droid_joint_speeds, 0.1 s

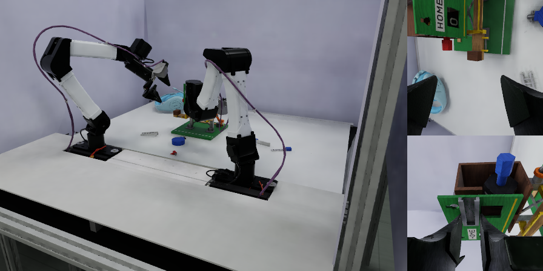R joints 59 102 36 68 60 90, 323 -10 181, 100 -1 1, 1 2 -100, 24. L joints -20 60 51 -34 27 71, 275 157 192, 46 -65 -60, -80 -2 -59, 89. Camera -878 -591 513, 84 41 -36, 44 -90 0

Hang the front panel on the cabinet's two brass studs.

[0.00, 0.00, 0.00, 0.00, 0.00, 0.00, 0.92, 0.00, 0.00, 0.00, 0.00, 0.00, 0.00, 0.06]
